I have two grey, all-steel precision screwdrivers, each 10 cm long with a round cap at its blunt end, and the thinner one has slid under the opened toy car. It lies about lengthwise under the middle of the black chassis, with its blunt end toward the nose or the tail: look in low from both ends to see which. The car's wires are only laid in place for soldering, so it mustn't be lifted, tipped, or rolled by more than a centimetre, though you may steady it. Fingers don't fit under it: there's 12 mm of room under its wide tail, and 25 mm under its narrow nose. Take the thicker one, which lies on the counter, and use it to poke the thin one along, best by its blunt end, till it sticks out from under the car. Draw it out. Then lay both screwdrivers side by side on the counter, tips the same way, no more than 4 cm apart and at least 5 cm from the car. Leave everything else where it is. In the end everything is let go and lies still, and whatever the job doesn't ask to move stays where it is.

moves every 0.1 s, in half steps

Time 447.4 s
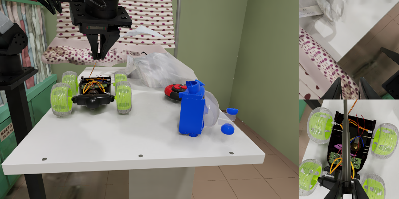C521 R474522358478589539590503543014 L424499430543590497442525422021

R505476441513504492490
R504478440513504492490
R501482424512506496490
R504476440513504494490
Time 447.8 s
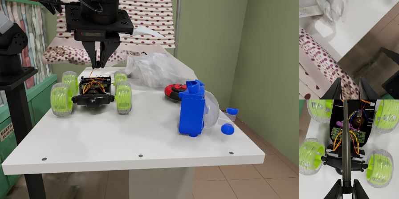C521 R477524347480589540593504537014 L424499430543590497442525422021

R501478441513504494490
R496482437512504496490
R492486430512506496490
R495482441512504496490
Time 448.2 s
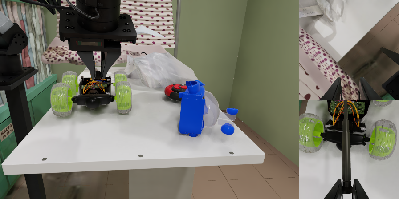C521 R479527336482589542595504531014 L424499430543590497442525422021

R491480453510502495490
R490478463510500495490
R485478463510500497490
R484478465510500497490
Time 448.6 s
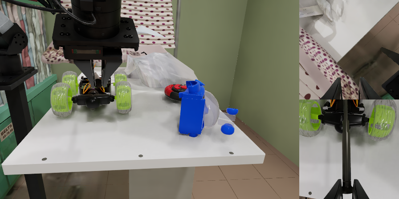C521 R481528329485589543596503528014 L424499430543590497442525422021

R482478473510500497490
R477478480509498499490
R476476483509498499490
R478476484509498499490
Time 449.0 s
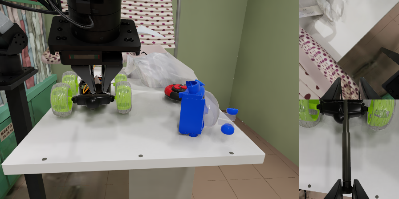C521 R482529325486589544596502527014 L424499430543590497442525422021

R478476484508500501490
R476478483508500501490
R474478489508500503490
R472478497508498503490
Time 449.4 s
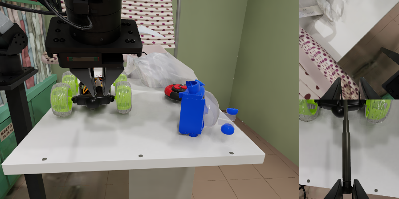C521 R483529322487589544597501526014 L424499430543590497442525422021

R470476500508498503490
R470476502508498503490
R470478502508498503490
R470478502508498503490
R474476502506498502490
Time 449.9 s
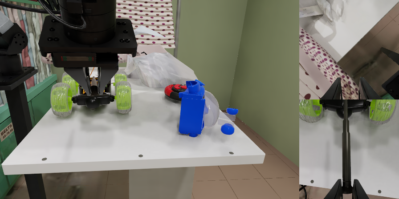C521 R481528322486588545596502527014 L424499430543590497442525422021

R483480501
R491488501
R496498501
hold
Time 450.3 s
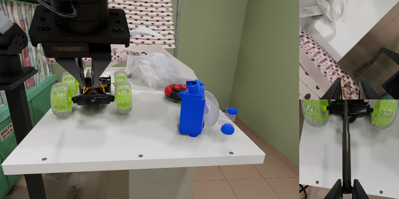C521 R479525322486587546596501527014 L424499430543590497442525422021

hold
hold
R503522492 L515514480497508497500
R505544487 L531528458491514495500
R509560480498502499490 L546538440487520494500
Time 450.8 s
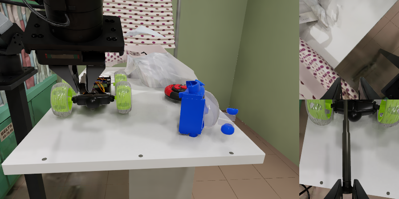C521 R477528321484587546596504526014 L427503426542590491437523426021

R520552486498502495490 L538524456490512492500
R524554491498500493490 L541524459490508492500
R525558494499500491490 L545526456490508492500
R523564493498500493490 L552534442488514492500
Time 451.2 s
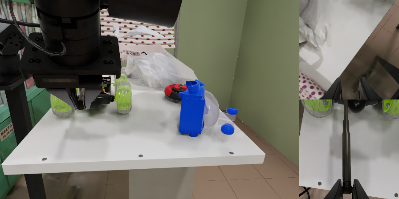C521 R477534320484587547597504526014 L432509416542589481429519433021

R525554494498500493490 L541524459490506492500
R526552498496498492490 L546522463488504492500
R525554500497498490490 L552524459488508492500
R521562501498498493490 L557532443486514493500
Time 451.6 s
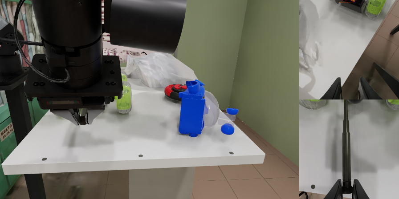C521 R477540319484587547597504525014 L438514408541587472423516438021

R519554500498500495490 L548524459488508492500
R519542506498500493490 L553526463487508494500
R518530515497500490490 L558530461486510493500
R514528520498500493490 L563540445483518494500
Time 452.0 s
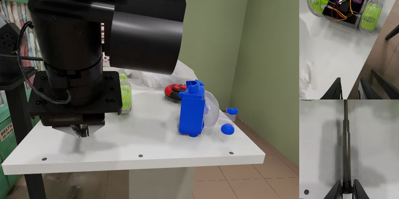C521 R477545320485587547597503526014 L444520400538584462418512444021

R515524518 L552530461487512494500
R513520523 L555532468484516492500
R511520531 L561536470480522491500
R509518529 L549534474483520494500
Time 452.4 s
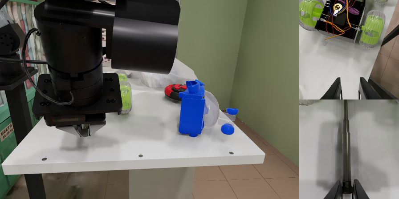C521 R476546323485587546596502527014 L450528395532581451414504450021

R509516529 L544538475484526492500
R512516525497504497490 L541530478485526489500
R510516527 L543534481484528490500
R512512521 L532520486489522490500
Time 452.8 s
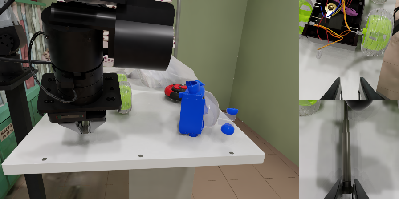C521 R476547326484587546596503528014 L454536392525577442409498458021

R514514515499506496490 L533508490492520487500
R515514511499506496490 L535502491492518487500
R515514511499504496490 L534506493492518491500
R517514512 L530506493492516491500
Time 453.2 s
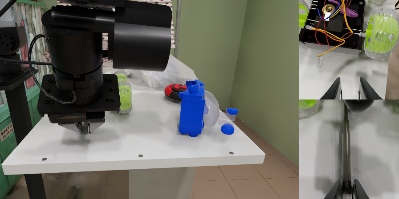C521 R475548327484588546596503527014 L457539391521575437406497465021

R514514513 L527502494494514492500
R514514513 L525502494494514492500
R513514513 L525504496494512494500
R513514511 L523506495494512494500
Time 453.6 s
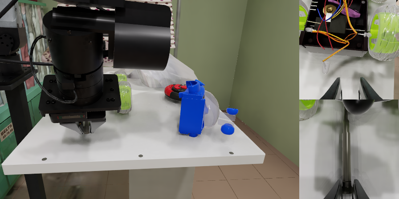C521 R475548327485588546596503527014 L458541391519573434405497469021

R513514511 L521502494496510494500
R513514511 L518496496496508494500
R514514509 L516492497498506493500
R511512506 L513492498498506495500
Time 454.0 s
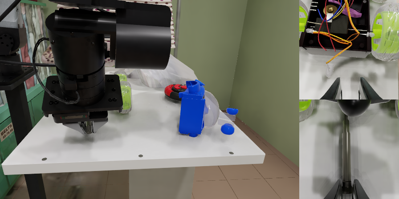C521 R476548328486588546596501527014 L459542391518572433404497471021

R508510503 L511494498498504495500
R504506501 L511494498498504495500
R502504501 L507494498
L505496498
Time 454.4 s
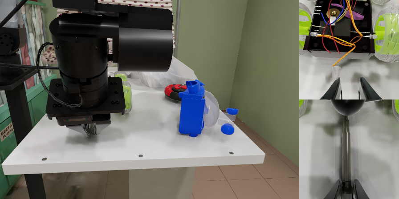C521 R477550329487588546597501525014 L461541391519571432404499472021

hold
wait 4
R499498504
R497498508
R496498511
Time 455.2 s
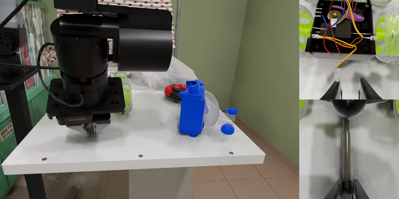C521 R477550330486588546597501526014 L461541390519571432404500473021

R497498514
R496498518
R497498520
R497498522
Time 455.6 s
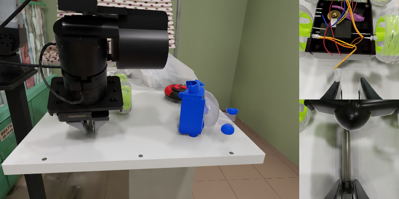C521 R475550333485588546596502527014 L461541390519571432404500473021

R500496525
R499496527
R501494528
R502494518
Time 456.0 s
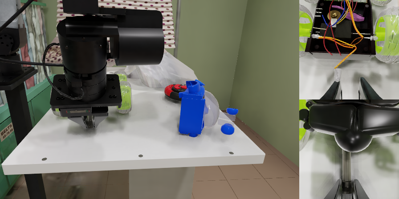C521 R474550337484588546596503527014 L461541390519571432404500473021

R503494516
R504494514
R503494516
R502494518
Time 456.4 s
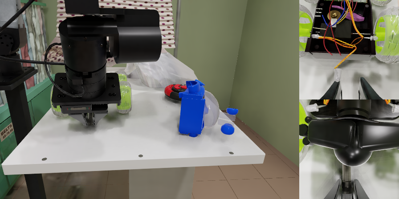C521 R473550340484587546596503527014 L461541390519571432404500473021

R503494516
R503494516499502496490
R505494510498502495490
R507494504498502493490
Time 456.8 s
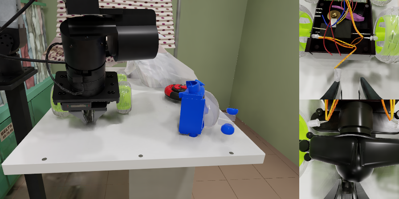C521 R472550342484587546596504527014 L461541390519571432404499473021

R510494501498504493490
R511494499498502493490
R511496499498502493490
R511496499498502493490
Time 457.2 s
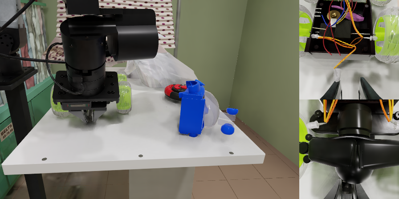C521 R472550342484587546597504526014 L461541390519571432404499473021

R511496499500500494490
R510496497500500494490
R508496496
R505496498
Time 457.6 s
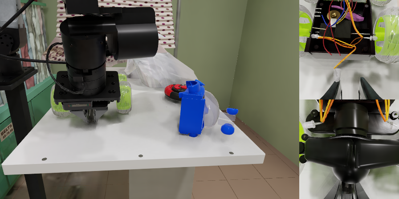C521 R473550342486588546597503526014 L461541390519571432404499473021

R503496497
R503496499
hold
hold
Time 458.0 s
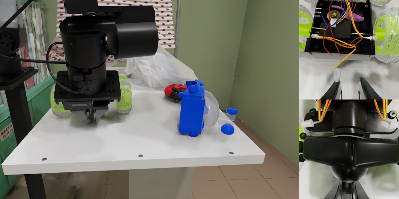C521 R473550342487588545597502526014 L461541390519571432404499473021

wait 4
R502498488 L499496502498488512500
R506498475 L499494502494476523500
R508498463 L499490504491466533500
R507498456 L501486504492460537500
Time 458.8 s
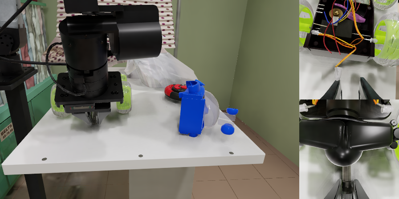C521 R476550339489588546597500525014 L460541390517571431407488464021

R502498456 L502482507492458537500
R500498458 L504478508492456537500
R498498457501496504490 L506476508492454537500
R500498458500496506490 L507474511492454537500
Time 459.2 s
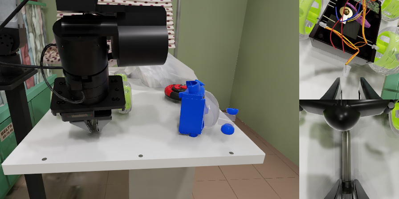C521 R477550332489588546597499524014 L459540390516571431420468449021

R497498472500496506490 L507474511492454537500
R494496485500496506490 L507474511492454535500
R495496496500496506490 L505474510492454535500
R496496499 L507474511492452535500
